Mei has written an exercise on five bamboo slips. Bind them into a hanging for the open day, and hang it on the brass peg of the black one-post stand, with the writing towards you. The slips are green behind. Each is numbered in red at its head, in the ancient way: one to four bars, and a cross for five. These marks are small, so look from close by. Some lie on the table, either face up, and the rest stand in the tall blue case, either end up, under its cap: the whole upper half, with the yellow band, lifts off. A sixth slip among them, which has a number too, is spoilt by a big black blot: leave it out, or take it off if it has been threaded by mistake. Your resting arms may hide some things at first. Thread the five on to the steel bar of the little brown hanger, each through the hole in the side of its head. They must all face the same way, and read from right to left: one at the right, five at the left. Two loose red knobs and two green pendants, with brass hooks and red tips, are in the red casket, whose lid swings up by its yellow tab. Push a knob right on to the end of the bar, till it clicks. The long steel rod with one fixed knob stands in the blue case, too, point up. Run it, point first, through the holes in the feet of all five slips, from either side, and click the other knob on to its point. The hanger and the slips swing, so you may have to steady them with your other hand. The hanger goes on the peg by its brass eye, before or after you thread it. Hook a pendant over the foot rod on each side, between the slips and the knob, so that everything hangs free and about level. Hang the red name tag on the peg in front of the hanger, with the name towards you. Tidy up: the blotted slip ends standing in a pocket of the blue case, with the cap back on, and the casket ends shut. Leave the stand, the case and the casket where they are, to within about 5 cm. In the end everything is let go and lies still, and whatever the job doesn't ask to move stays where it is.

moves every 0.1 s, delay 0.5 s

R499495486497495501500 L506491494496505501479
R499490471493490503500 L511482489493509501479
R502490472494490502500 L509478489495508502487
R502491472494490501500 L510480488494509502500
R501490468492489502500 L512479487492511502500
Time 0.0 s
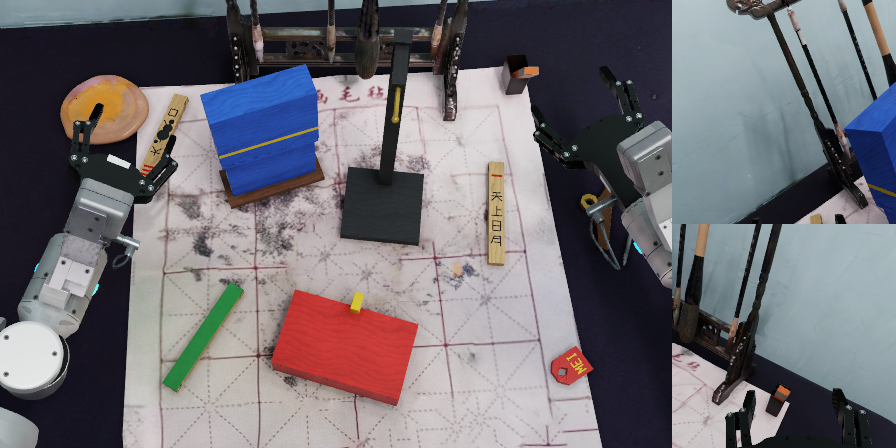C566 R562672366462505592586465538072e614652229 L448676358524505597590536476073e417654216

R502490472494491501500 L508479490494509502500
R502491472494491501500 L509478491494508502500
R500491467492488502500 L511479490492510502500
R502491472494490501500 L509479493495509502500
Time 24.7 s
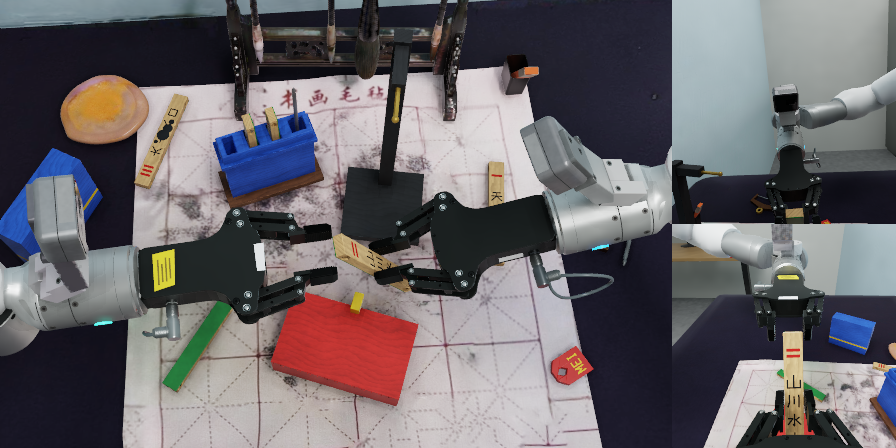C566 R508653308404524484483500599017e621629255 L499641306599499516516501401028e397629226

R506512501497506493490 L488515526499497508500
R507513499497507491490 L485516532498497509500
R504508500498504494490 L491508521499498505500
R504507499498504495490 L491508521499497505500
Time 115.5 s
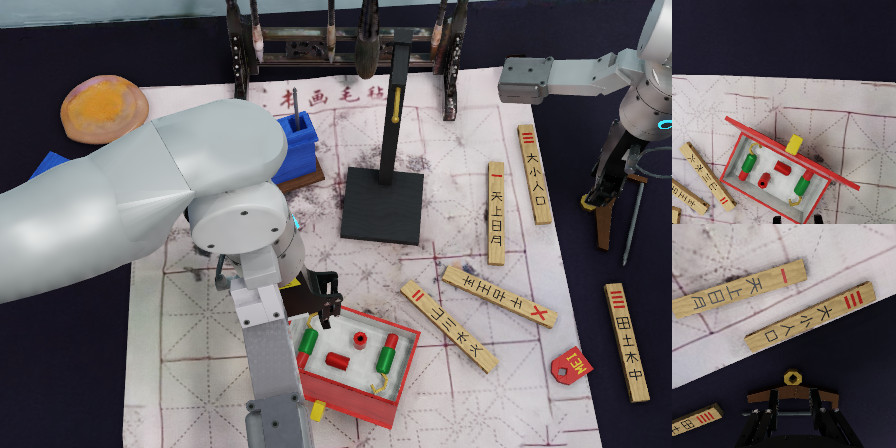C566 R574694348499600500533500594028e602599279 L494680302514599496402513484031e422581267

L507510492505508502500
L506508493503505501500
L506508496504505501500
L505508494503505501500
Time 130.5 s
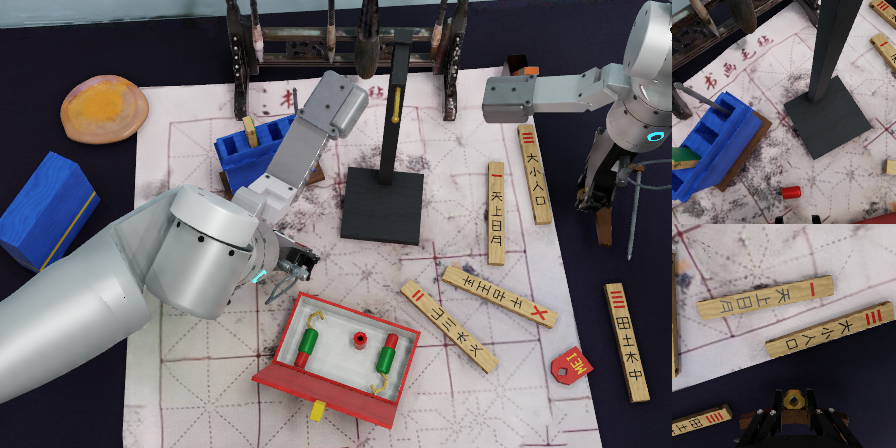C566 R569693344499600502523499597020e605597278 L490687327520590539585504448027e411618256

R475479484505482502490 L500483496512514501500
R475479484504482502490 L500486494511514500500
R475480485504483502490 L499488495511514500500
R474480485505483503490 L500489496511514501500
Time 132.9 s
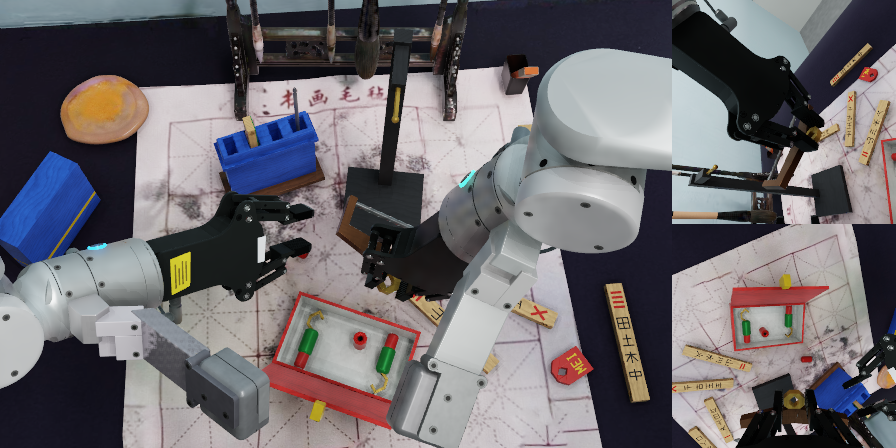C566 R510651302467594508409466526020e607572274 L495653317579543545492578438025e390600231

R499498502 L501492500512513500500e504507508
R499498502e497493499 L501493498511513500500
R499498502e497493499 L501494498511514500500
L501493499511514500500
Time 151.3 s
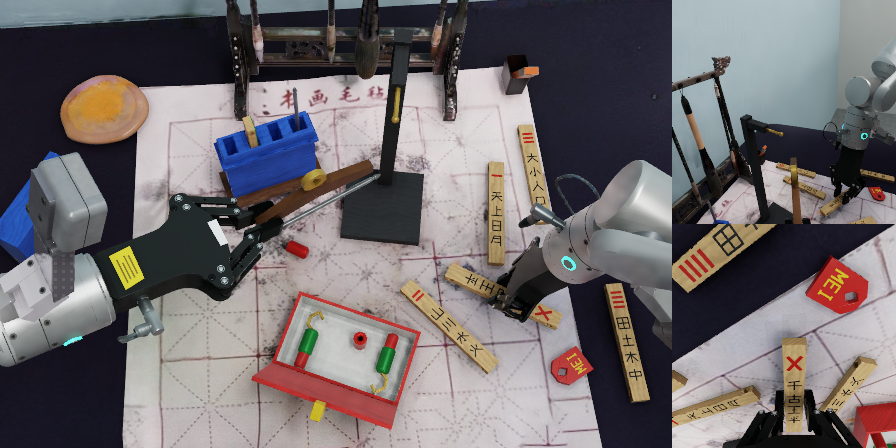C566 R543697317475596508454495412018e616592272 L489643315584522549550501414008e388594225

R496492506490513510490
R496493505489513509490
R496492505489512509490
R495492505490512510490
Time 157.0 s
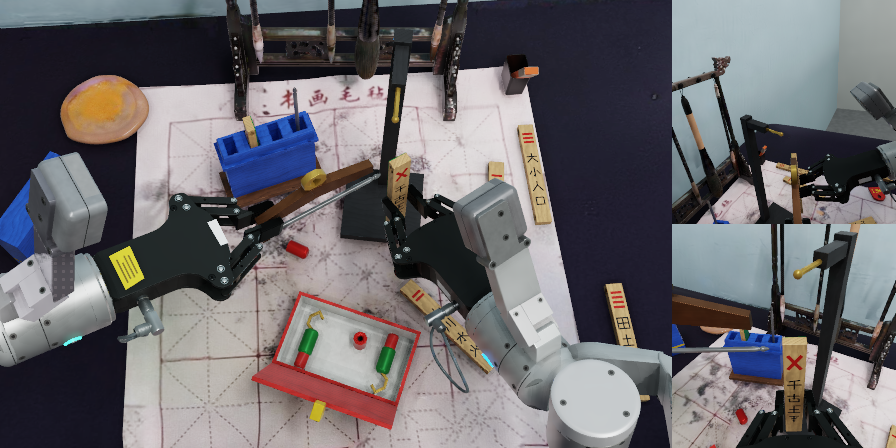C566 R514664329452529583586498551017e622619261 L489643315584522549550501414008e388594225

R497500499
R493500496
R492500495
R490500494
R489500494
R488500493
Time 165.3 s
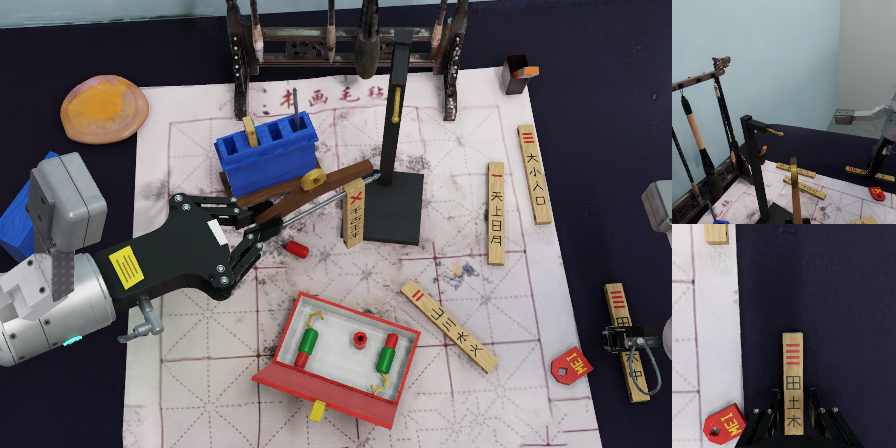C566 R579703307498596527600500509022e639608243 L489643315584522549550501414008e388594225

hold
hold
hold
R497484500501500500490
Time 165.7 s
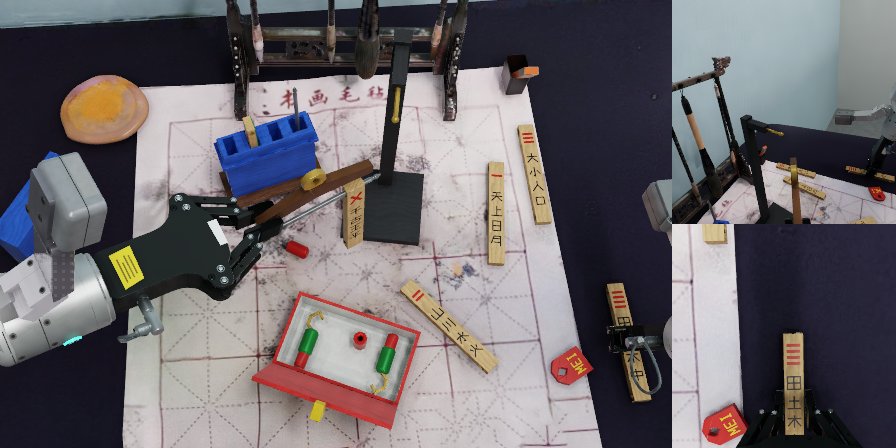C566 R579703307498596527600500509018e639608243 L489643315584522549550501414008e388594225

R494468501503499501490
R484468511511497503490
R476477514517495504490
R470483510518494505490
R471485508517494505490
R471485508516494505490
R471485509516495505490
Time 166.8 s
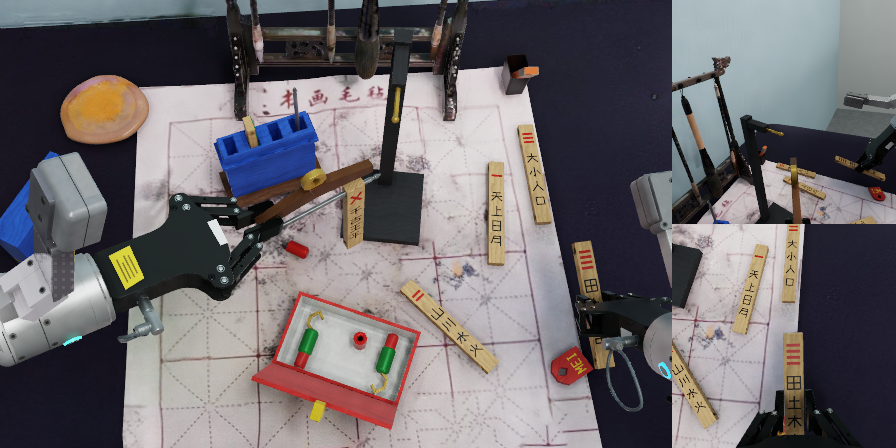C566 R565688313486583555598504518017e640607240 L489643315584522549550501414008e388594225

R470487508517494505490
R470487509517494505490
R470488509516494504490
R469487509516495504490e486524508
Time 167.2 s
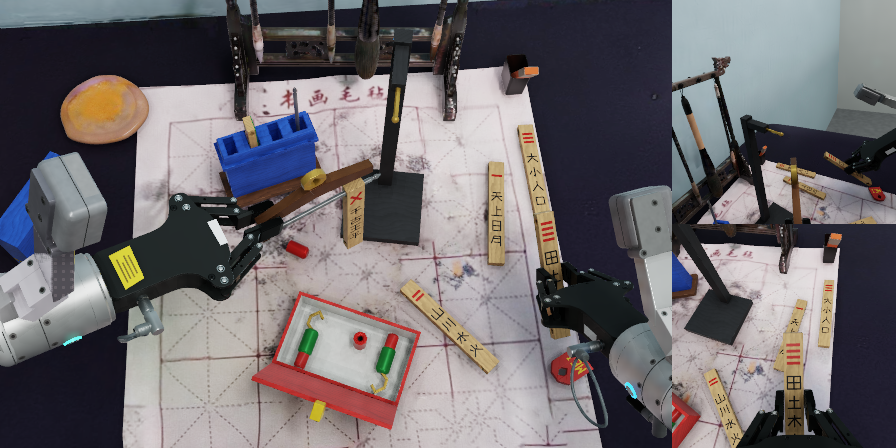C566 R552680318475564573596506527017e639610241 L489643315584522549550501414008e388594225

R469486509517495505490e485525507
R470487509517495506490
R483495506509497503490
R485496504507497502490
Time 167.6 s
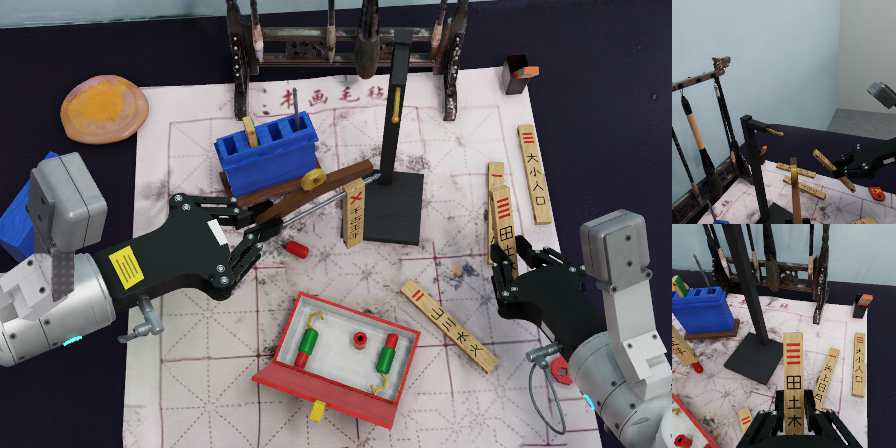C566 R540673322464541584593505537017e635616244 L489643315584522549550501414008e388594225

R483490506511496502490
R482492506510496502490
R488497504506498502490
R490498501504499501490
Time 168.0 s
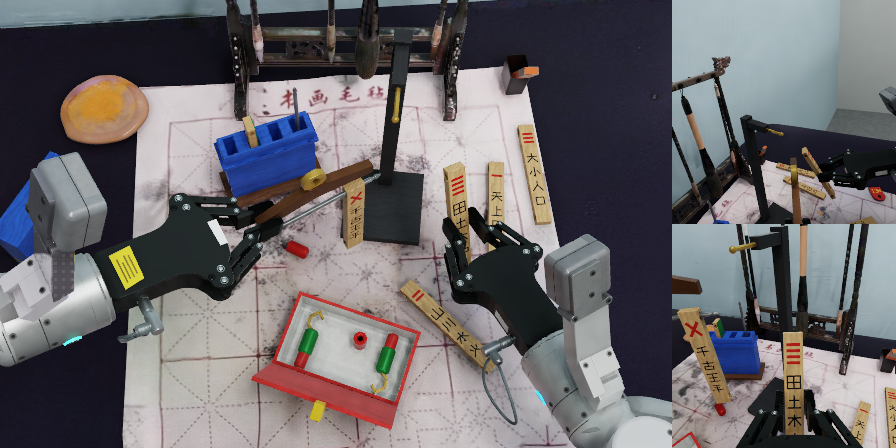C566 R528667326456517588590503544018e629625248 L489643315584522549550501414008e388594225

R490498500503499501490
R490497500503499501490
R492498500
R492499499502499500490
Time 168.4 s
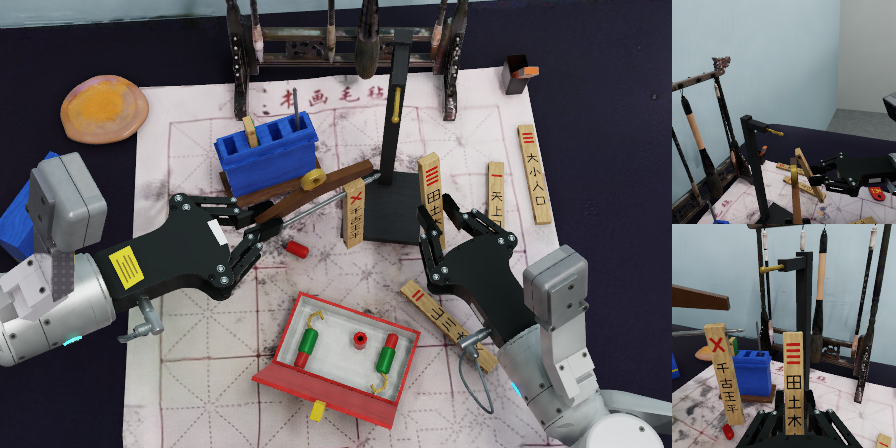C566 R522663328452504588588500548018e625628250 L489643315584522549550501414008e388594225

R493499499503499500490
R493499500
R494499500502500501490
R497499500
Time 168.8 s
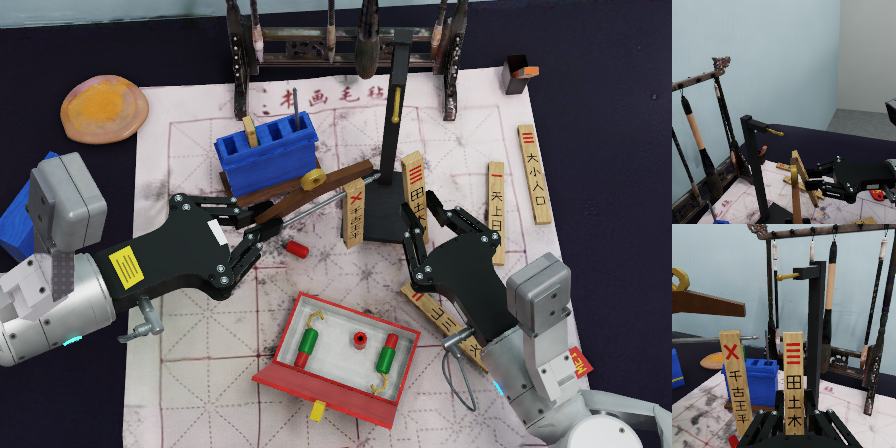C566 R518662328451499587587499549018e623631252 L489643315584522549550501414008e388594225

hold
hold
hold
R499500499
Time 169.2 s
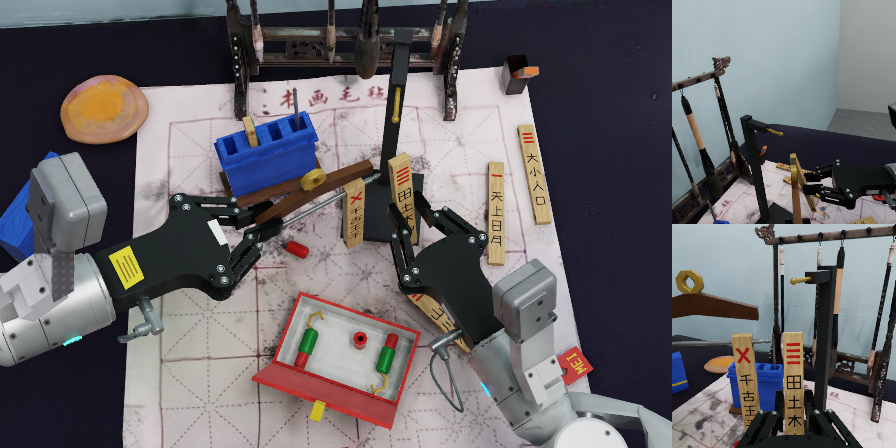C566 R515661327450496587587498550018e621632253 L489643315584522549550501414008e388594225

R497500498
R494501497
R492501496
R491501495
R490501494
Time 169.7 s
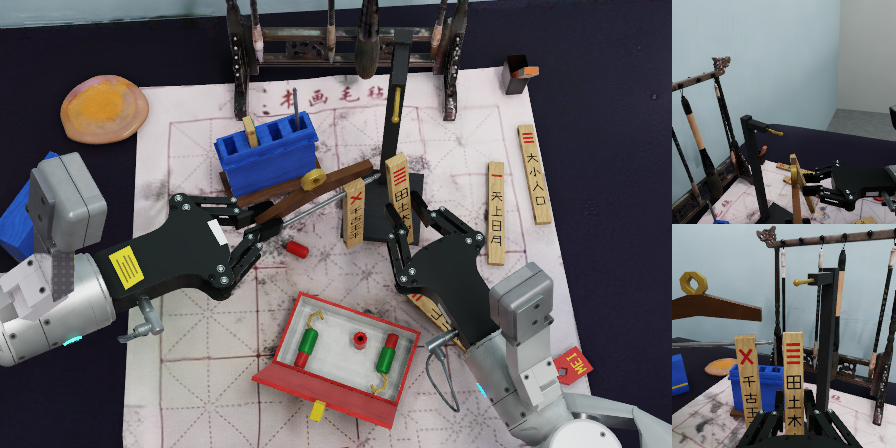C566 R515661327450495587587498550018e620633253 L489643315584522549550501414008e388594225

R489501494
R489500494
R491500495
R495500497
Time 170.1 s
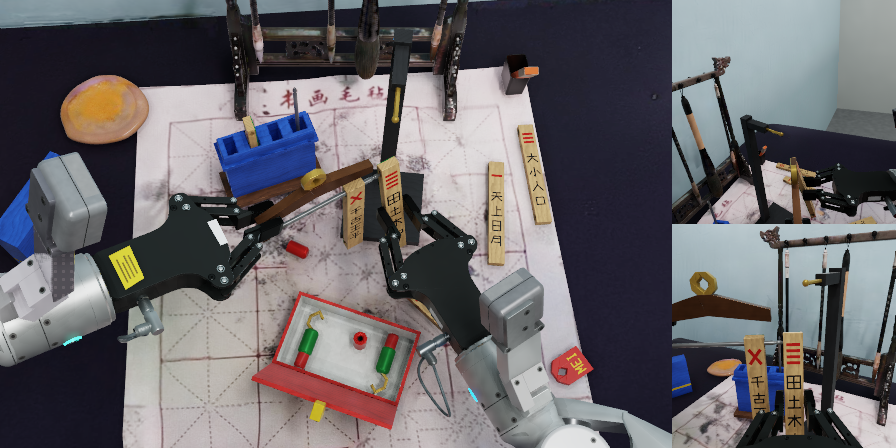C566 R512661326450495587587498550018e618634253 L489643315584522549550501414008e388594225

R495500497
R494500496
R492500495
R493500496
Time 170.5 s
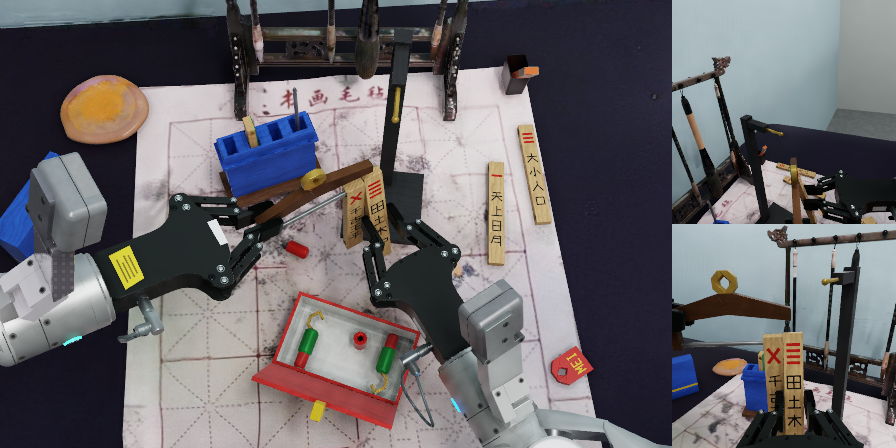C566 R509661324450495587587498550018e616636254 L489643315584522549551501414008e388594225

R495500497
R498500499
hold
hold
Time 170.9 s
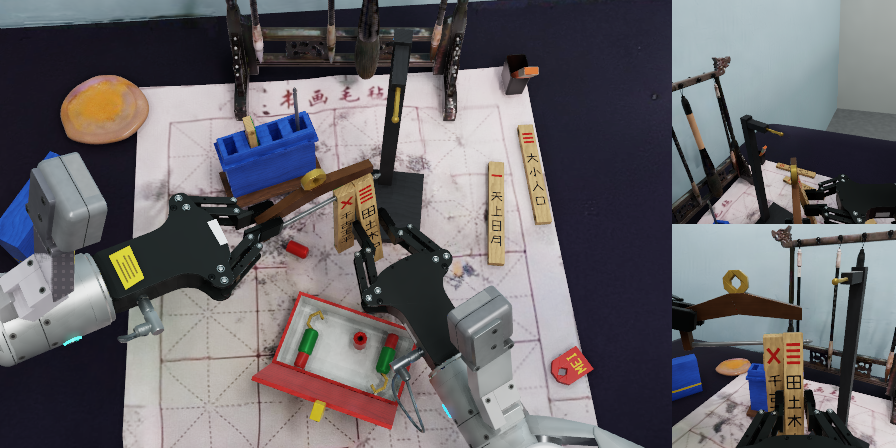C566 R507661323450495587587498550018e615637254 L489643315584522549551501414008e388594225

hold
R500500500500499499514
R500500500500499499510
R501500501500500500507
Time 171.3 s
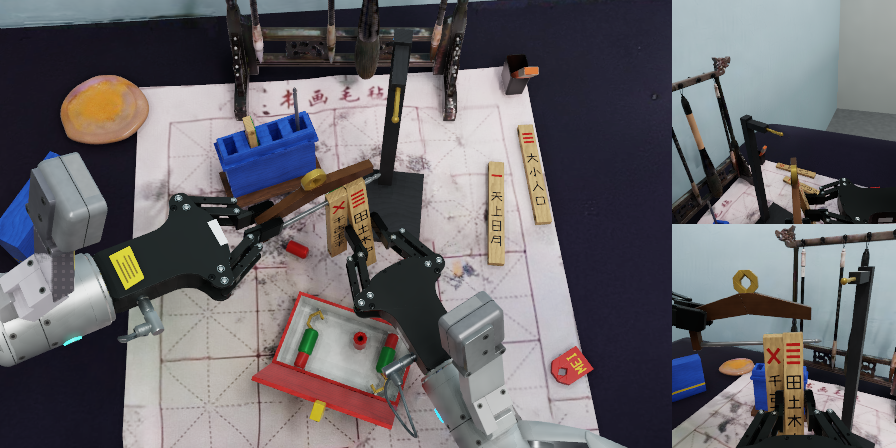C566 R505661322450495587587498550018e614638254 L489643315584522549550501414008e388594225

hold
hold
hold
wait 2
R507500487
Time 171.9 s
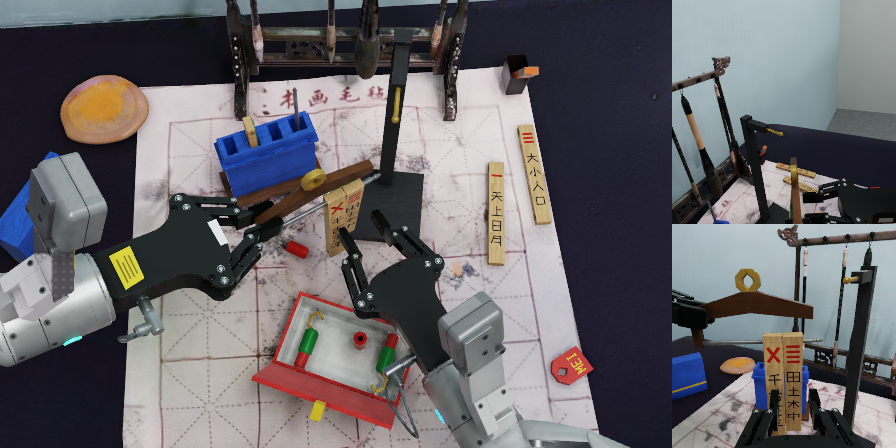C566 R505662322449496586586498551027e614637254 L489643315584522549550501414008e388594225

R515501474
R516504473
R520510492491503497500
R525515508484505496500
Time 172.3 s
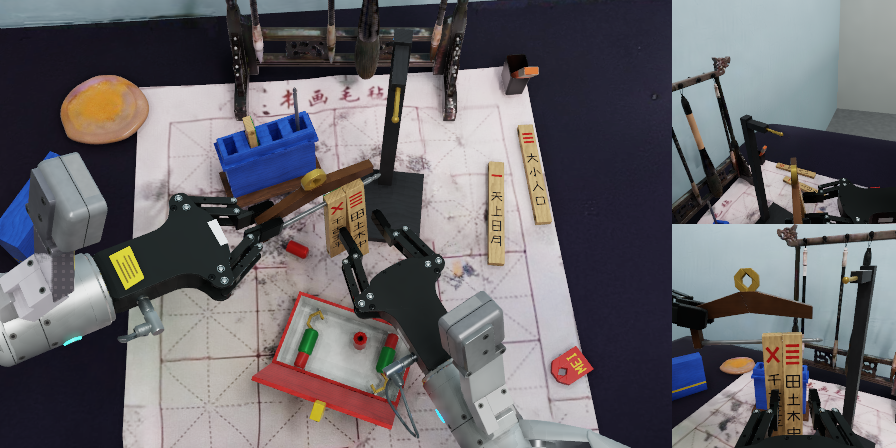C566 R505662322449496586586498550027e614637254 L489643315584522549550501414008e388594225

R527511518484505496500
R526510521484505495500
R525509522484506495500
R524508523485506496500
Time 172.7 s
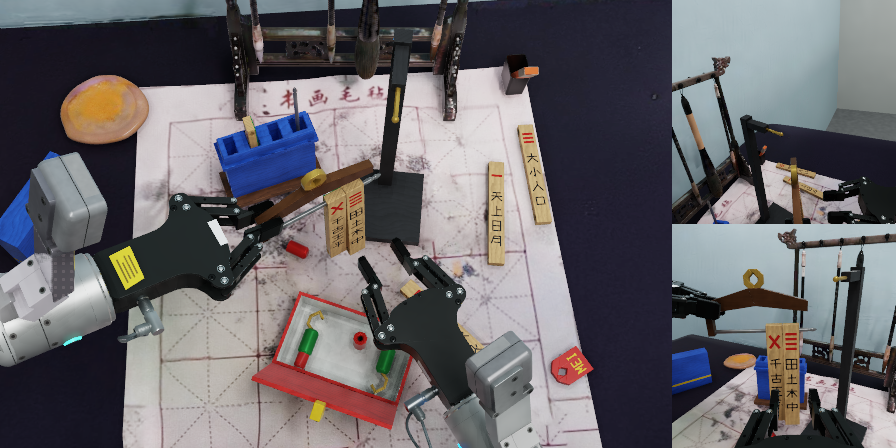C566 R511663314450498587587498550027e619636251 L489643315584522549550501414008e388594225

R524508523485505496500e507490500
R525509523484505495500e505491501
R526510523484506495500
R525509524485506495500
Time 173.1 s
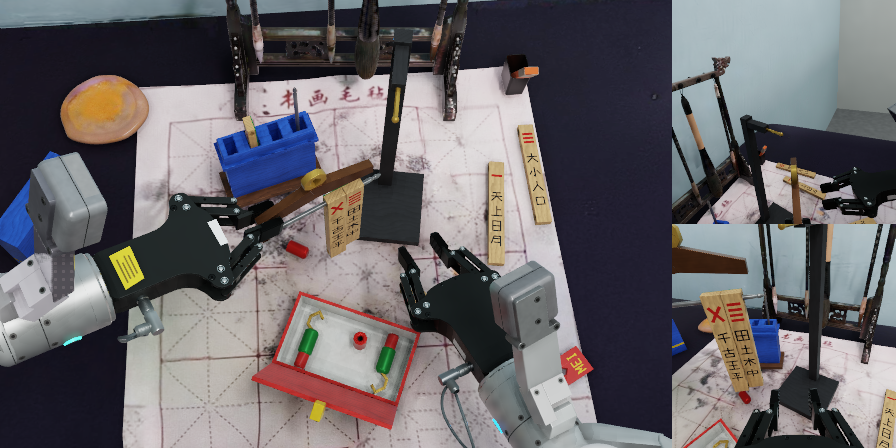C566 R521671321458525587590504543027e625630250 L489643315584522549550501414008e388594225

R524509524485506495500
R523508525485506496500
R523508525485506496500
R524509525484506495500
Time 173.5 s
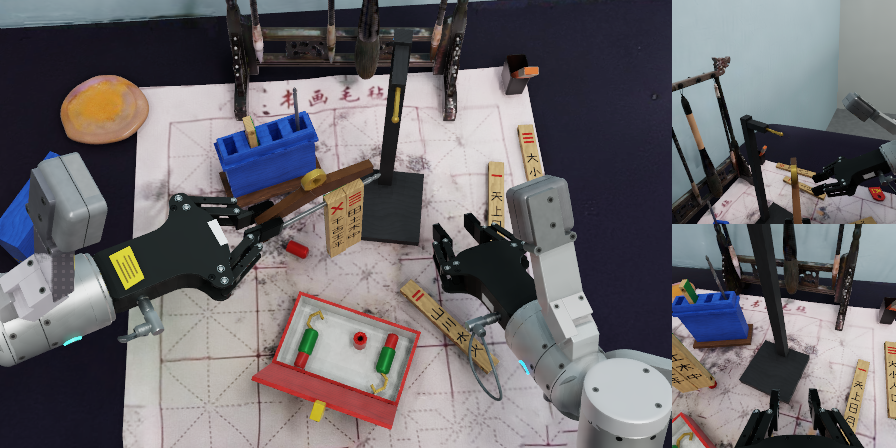C566 R530677329467550580594507535027e627625251 L489643315584522549550501414008e388594225

R523509524484505495500
R522509524485505496500
R521509522486506496500
R517507519488505496500
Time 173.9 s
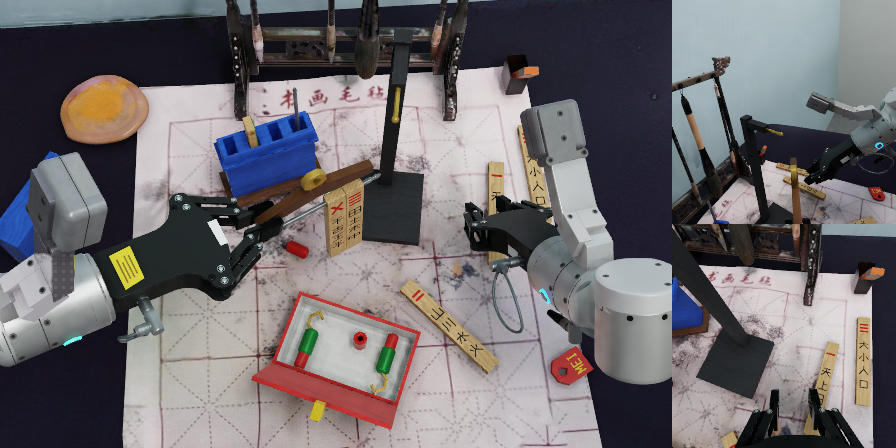C566 R540683337478571567597507525027e625622256 L489643315584522549550501414008e388594225

R512505516490503497500
R506501510495502499500
R506501508496502499500
R507504506495501498500
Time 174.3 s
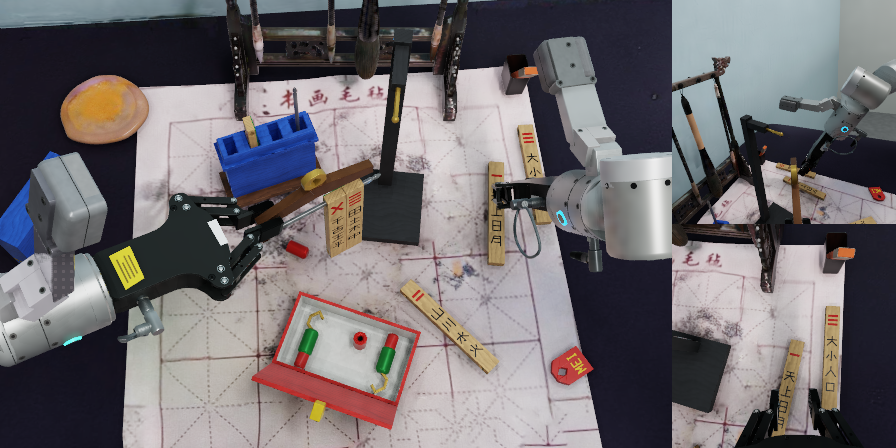C566 R550689346488586549599504516027e619619263 L489643315584522549550501414008e388594225

R507503508496502498500
R505502506496501499500
R504502505496501499500
R504502505496501499500
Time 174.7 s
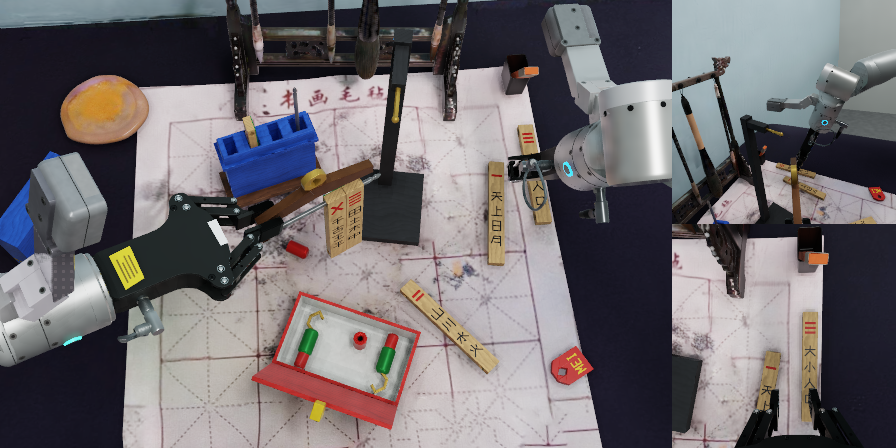C566 R555691351493592538599502511027e613618268 L489643315584522549550501414008e388594225

R504502504496501499500
R504502505497501499500
R502501503
hold
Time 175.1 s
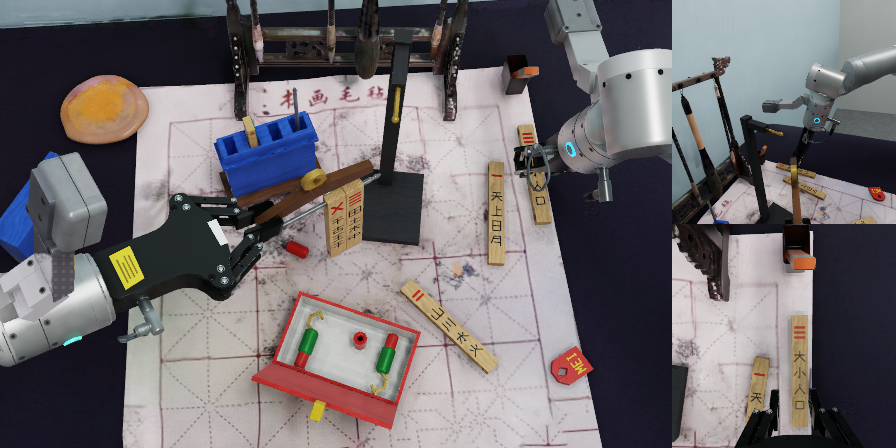C566 R557693353496595532600501509027e610617271 L489643315584522549550501414008e388594225

hold
hold
R500507502
R500513503
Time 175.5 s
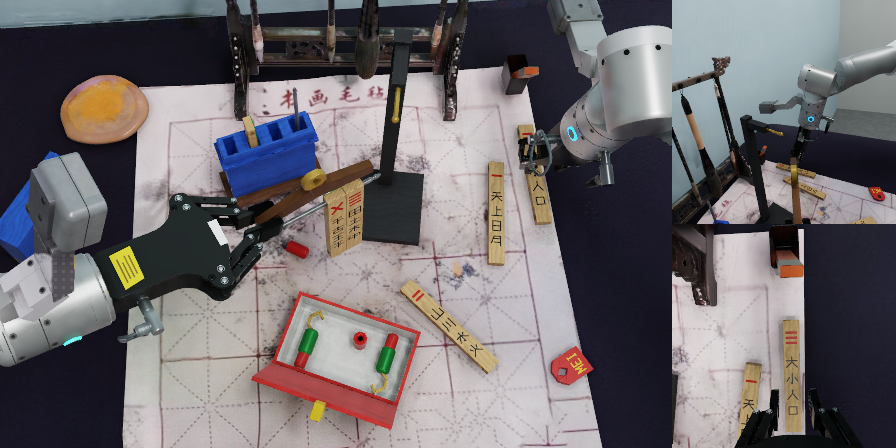C566 R559694355498596527600500507027e606617273 L489643315584522549550501414008e388594225

R500515502
R500513501
R500510501
R500509501
R500509501
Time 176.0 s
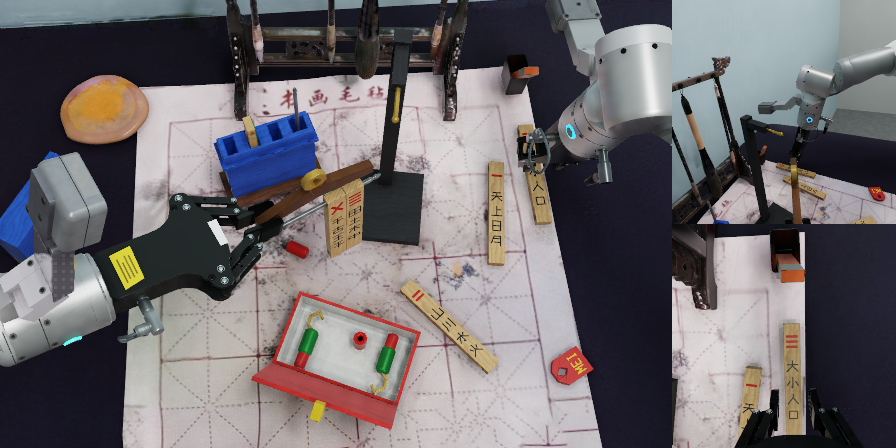C566 R559695356498596528600500508027e605617274 L489643315584522549550501414008e388594225

R500509500
R500509500
R500507500e499496502
R501504500e500495502
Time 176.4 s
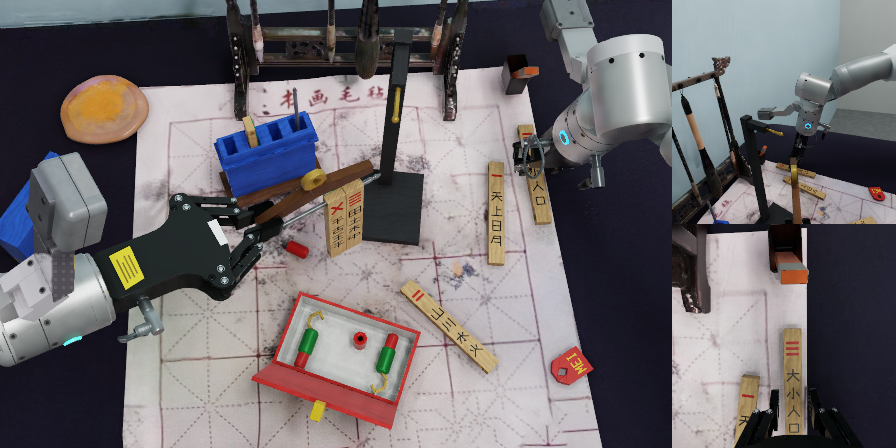C566 R559699357498596527600500508027e603618274 L489643315584522549550501414008e388594225

hold
R502501500500500499473
R501501499500500499473
R500500500500500500483
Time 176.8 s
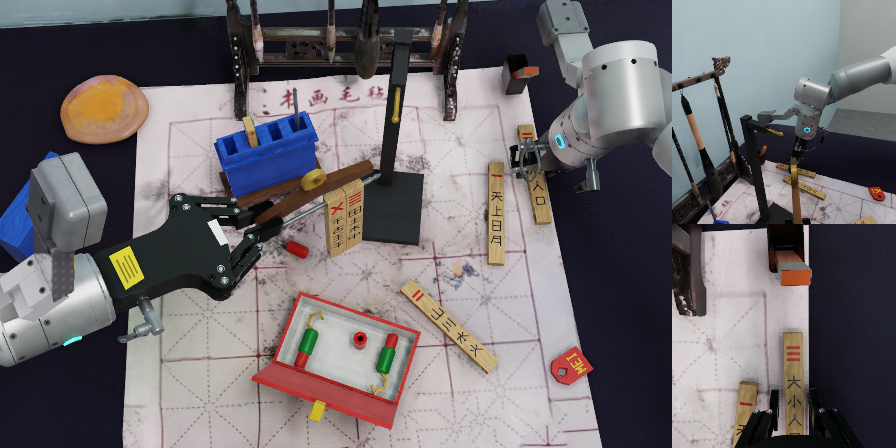C566 R559702357498596527600500508027e602619274 L489643315584522549550501414008e388594225

R500500500500500500483
R501500500500500500483
hold
hold
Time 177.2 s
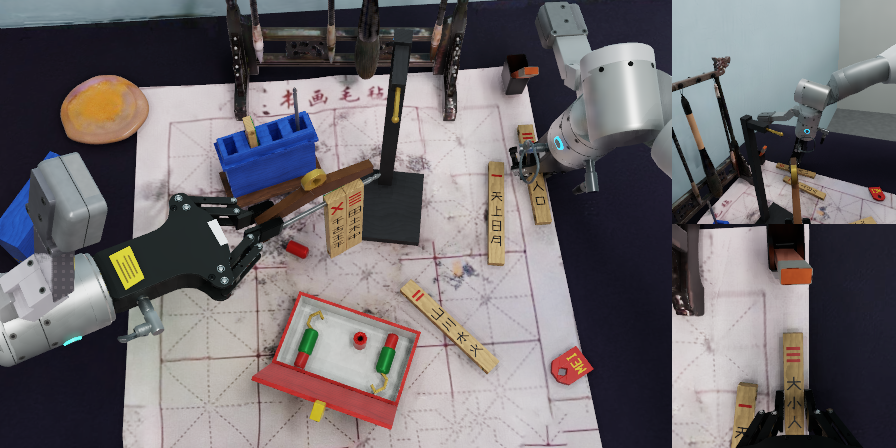C566 R559703357498596527600500508018e602618275 L489643315584522549550501414008e388594225

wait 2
R499484499502500500490
R496468497504499501490
R488468495511497504490
R483478491516495505490
R481486483517494504490
R481487482517495505490
R481488482516494505490
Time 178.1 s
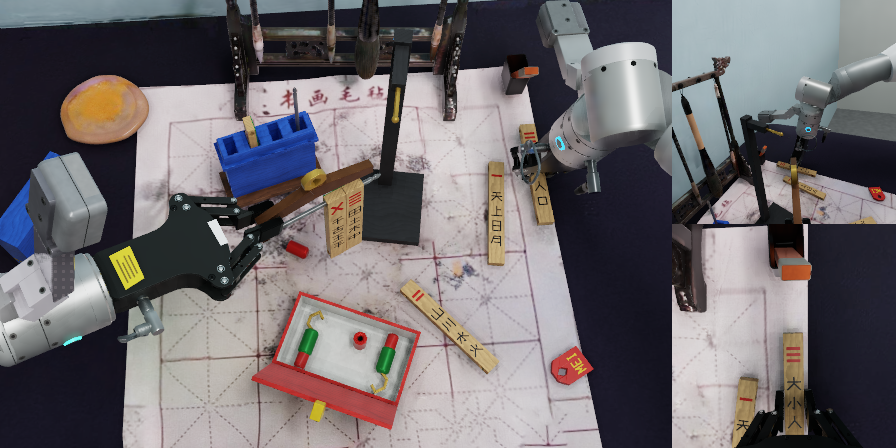C566 R558699356498596528600499508018e604617274 L489643315584522549550501414008e388594225

R482488483516494504490
R481488482516494505490
R480488482516494505490
R481489482516495504490
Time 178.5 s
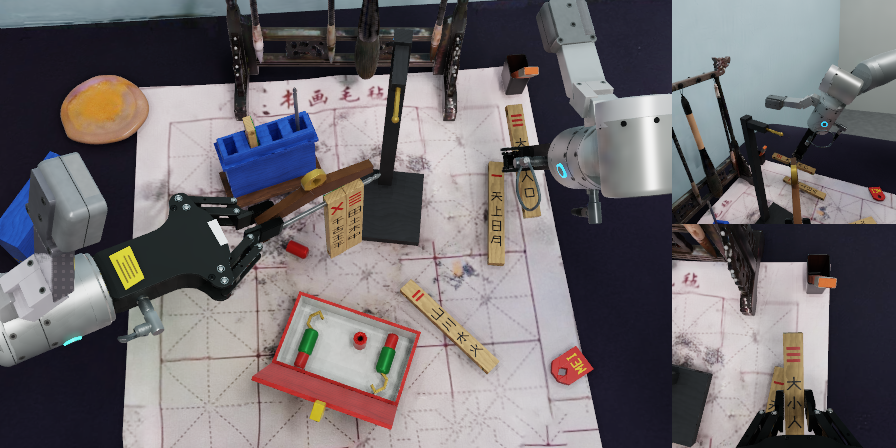C566 R551688354489586550599504515018e616617267 L489643315584522549550501414008e388594225

R480489481516494505490
R479489481516494505490
R481490482516495504490
R480489482516494505490
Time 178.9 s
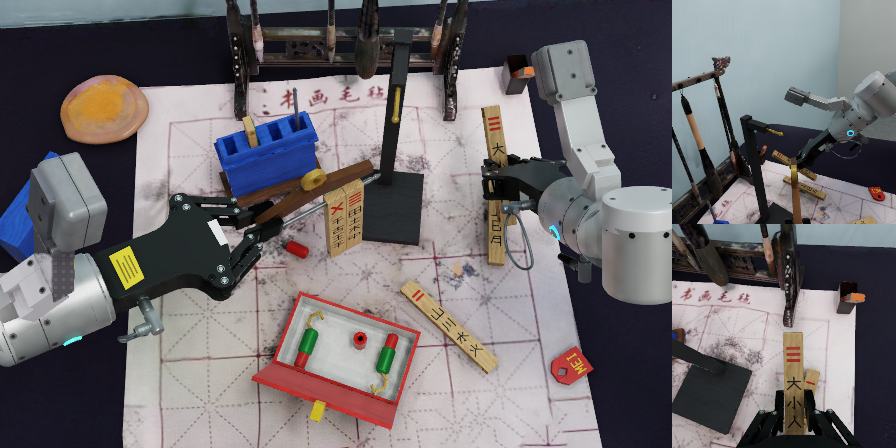C566 R543681348478569569597506525018e623619260 L489643315584522549550501414008e388594225

R480490482516494505490e500515489
R480490483516495504490e497517491
R479490482516495505490
R479489483516494505490
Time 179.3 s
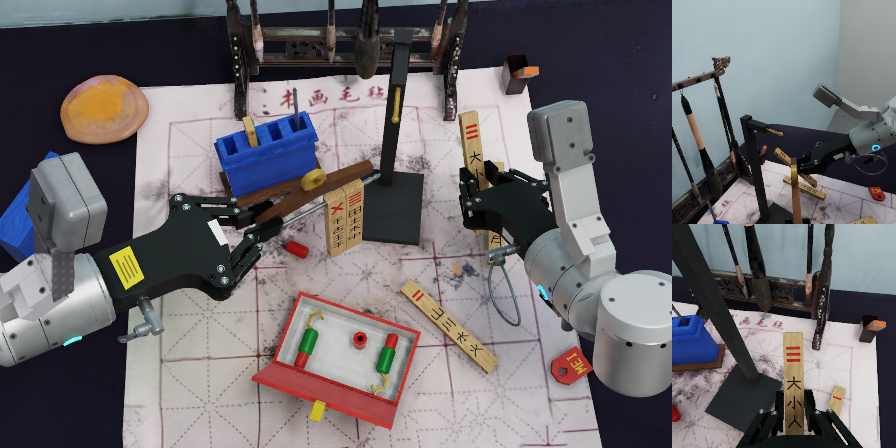C566 R534674342467547582594506534018e626622254 L489643315584522549550501414008e388594225

R479490483515494505490
R484494488510497503490
R489501491504499501490
R491499494503499501490
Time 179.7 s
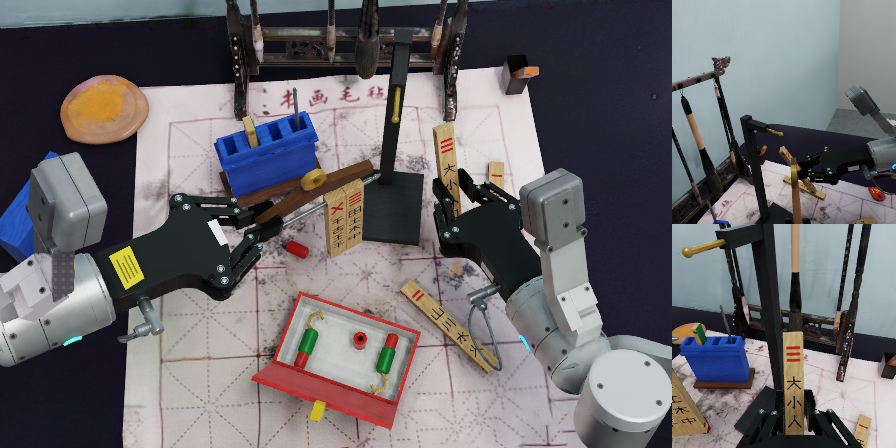C566 R526667336458521588590502543018e626627251 L489643315584522549550501414008e388594225

R492499495
R493499496502499501490
R493499495
R494500495502499501490
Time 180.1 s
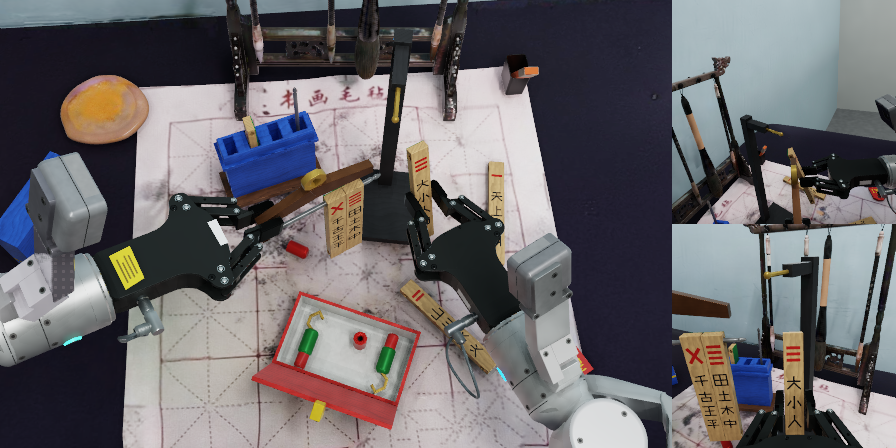C566 R519663330452502587587499549018e623631251 L489643315584522549550501414008e388594225

R495500496
R497502498
hold
hold
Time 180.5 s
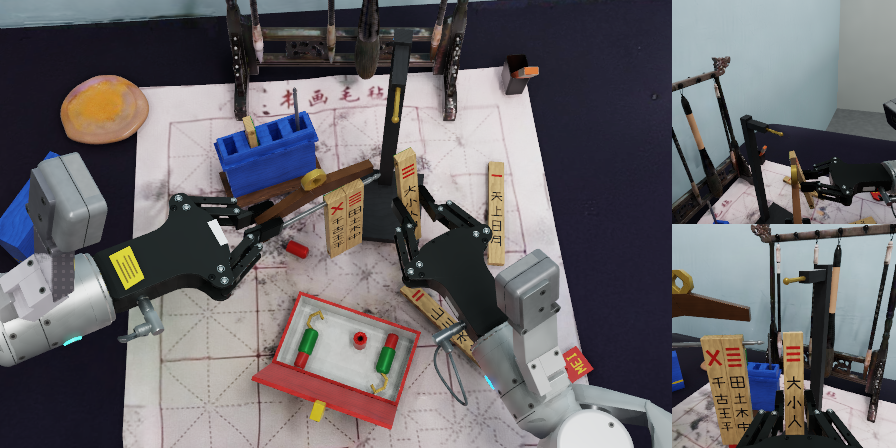C566 R516662329450498587587498550018e621633251 L489643315584522549550501414008e388594225

hold
hold
hold
hold
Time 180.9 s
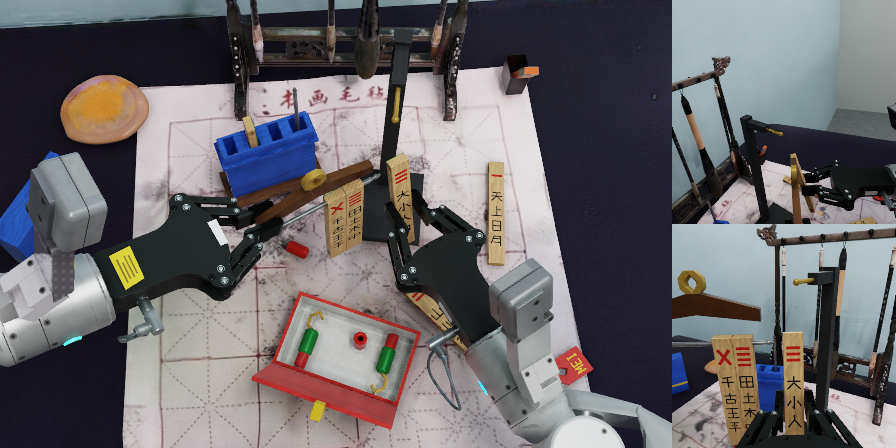C566 R515661328450496586586498550018e620634251 L489643315584522549550501414008e388594225

hold
R499499500
R497499499499499500490
R494499498
R493498497
R490498495
R489499494
R488500494
R489500494
R491500495
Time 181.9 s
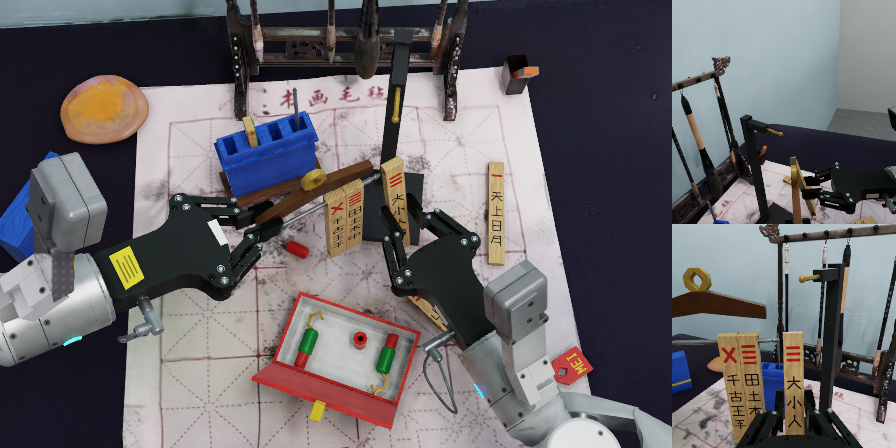C566 R513662327449497586586498551018e620635251 L489643315584522549550501414008e388594225

R495500497
R495500497
R494500496
R493500496
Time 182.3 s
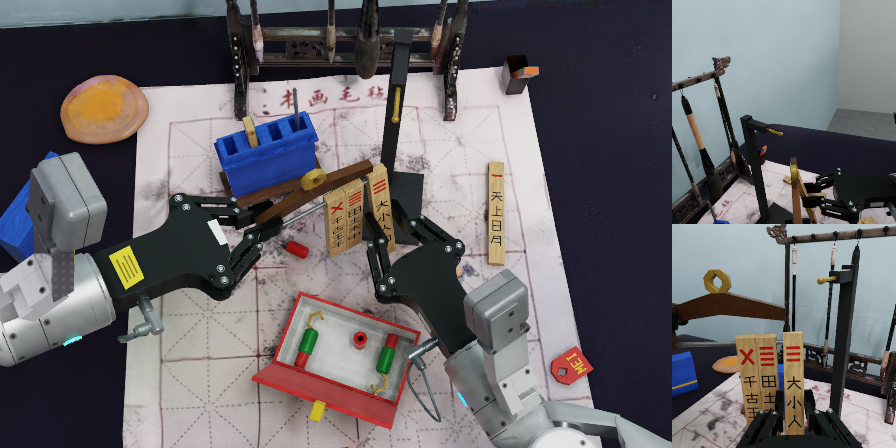C566 R509662325449497586586498551018e618636252 L489643315584522549551501414008e388594225

R493500496
R495499498
R498499499
hold
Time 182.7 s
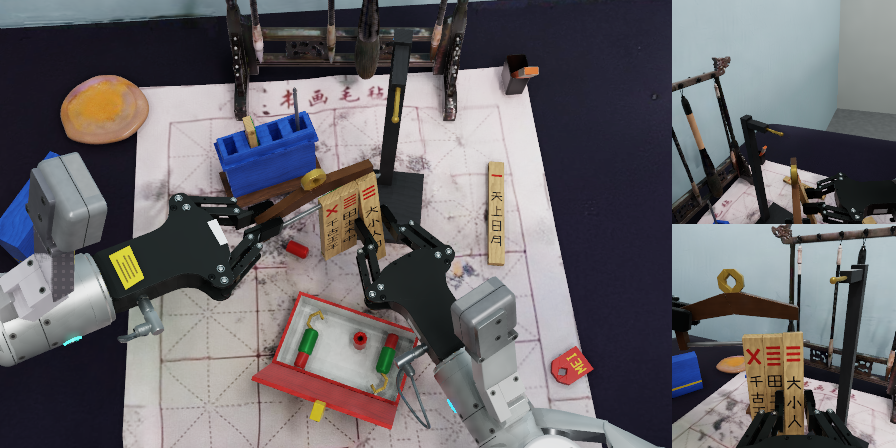C566 R507662323449497586586498551018e616637253 L489643315584522549550501414008e388594225

hold
R500500500500500500514
R500500500500500500510
R500500500500500500507
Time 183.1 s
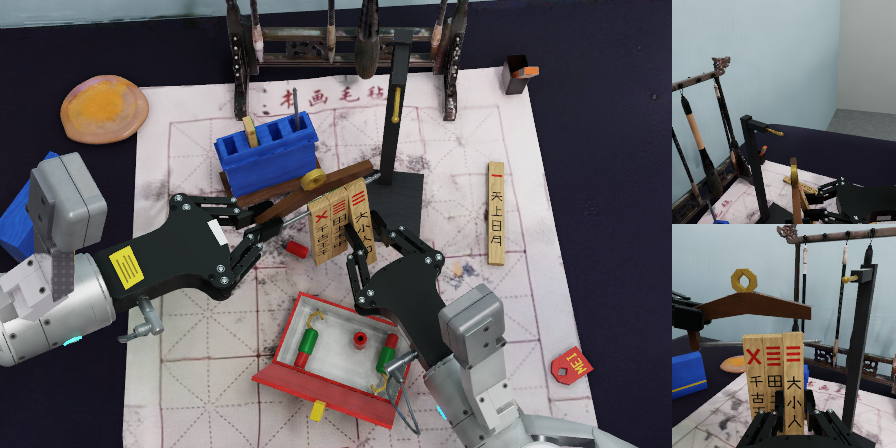C566 R505662322449497586586498551018e615638253 L489643315584522549550501414008e388594225

hold
hold
hold
hold
hold
